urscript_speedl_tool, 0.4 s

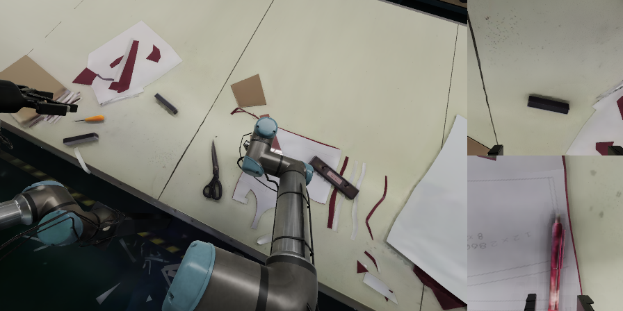R 109 867 276, -1 100 0, -83 0 55, 38. L -498 482 320, 22 86 45, -90 0 44, 88. Camera 920, 0 95 31, 100 0 0

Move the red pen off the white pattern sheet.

speedl(in_tool([0.007, 0.000, 0.065, 0.00, 0.00, 0.07]), a=5) # right
rq_move(145) # right
speedl(in_tool([0.000, 0.000, 0.000, 0.00, 0.00, 0.00]), a=5) # left
rq_move(0) # left
